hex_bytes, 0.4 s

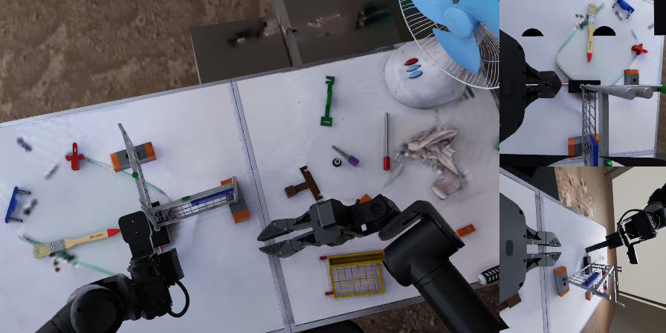R 35 1062 211, -82 55 -15, -17 2 99, 16. L -178 1092 177, -9 97 25, 95 1 32, 0. Camera 1112, 0 94 34, 100 0 0

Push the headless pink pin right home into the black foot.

800800800800800800D9187D7FF81A800800800FFF
